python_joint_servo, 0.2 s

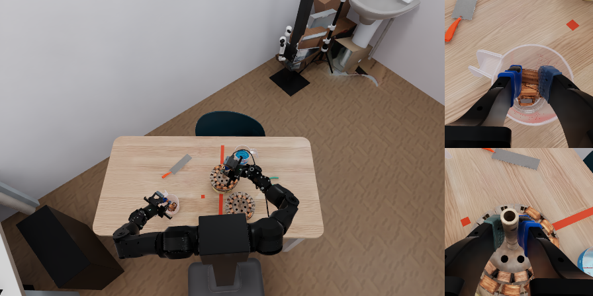R joints 51 35 -67 68 45 27 -9, 376 -17 175, 40 70 -59, 87 -49 1, 14. L joints -19 -68 64 68 -47 -26 -25, 256 266 110, 61 -49 -63, -63 -78 -1, 18. Camera -161 -8 1370, 48 -1 -88, -6 -100 -2
right.servo_j([0.894, 0.604, -1.161, 1.189, 0.793, 0.465, -0.157])
right.gripper.move(0.014)
left.servo_j([-0.334, -1.190, 1.122, 1.178, -0.821, -0.449, -0.431])
left.gripper.move(0.018)

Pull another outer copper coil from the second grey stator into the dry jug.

right.servo_j([0.887, 0.608, -1.171, 1.186, 0.790, 0.464, -0.171])
right.gripper.move(0.000)
left.servo_j([-0.332, -1.187, 1.123, 1.169, -0.811, -0.459, -0.439])
left.gripper.move(0.000)
